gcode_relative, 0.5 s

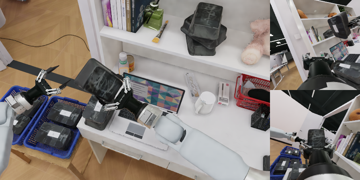R 503 188 368, 37 93 7, 81 -36 46, 100. L 573 413 269, 83 -54 12, -46 -79 -40, 82. Camera 87 -55 1003, 55 16 -82, 27 -96 0

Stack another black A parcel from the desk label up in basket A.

T1 G91 G1 X-0.5 Y1.0 Z0.5 A0.0 B0.0 C0.0 S59.1
T2 G91 G1 X0.3 Y-0.6 Z0.7 A-0.1 B0.1 C-0.1 S82.5
